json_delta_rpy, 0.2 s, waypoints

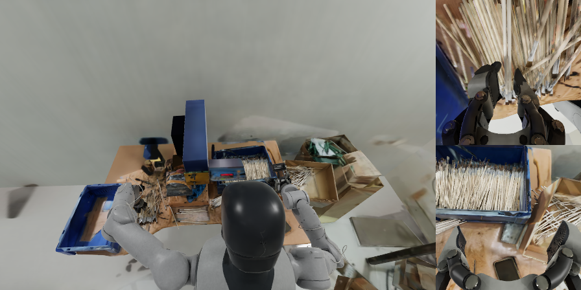R 465 -255 276, 83 9 -54, 13 -99 3, 121. L 390 581 32, 0 0 -100, 5 -100 0, 16. Camera -84 75 1235, 64 0 -77, -2 -100 -2

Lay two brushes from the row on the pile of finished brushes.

{"left": {"position": {"x": -2.0, "y": -0.3, "z": 24.3}, "rotation": {"roll": 0.0, "pitch": -0.2, "yaw": 0.1}, "grip": 0.14}}
